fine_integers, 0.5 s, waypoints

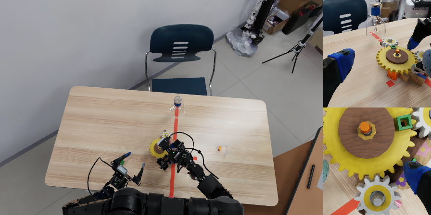R 284 48 85, 31 42 -85, 80 -60 0, 83. L 219 175 187, 86 -52 0, -52 -86 1, 77. Camera -28 50 1249, 44 3 -90, 9 -100 1
28445,4826,8542,-25141,-12545,-7086,8325,21875,17549,18685,19117,-5252,19128,7685

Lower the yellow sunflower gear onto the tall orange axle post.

28389,4830,8547,-25111,-12584,-6957,9380,21947,17551,18735,19109,-5250,19177,7706
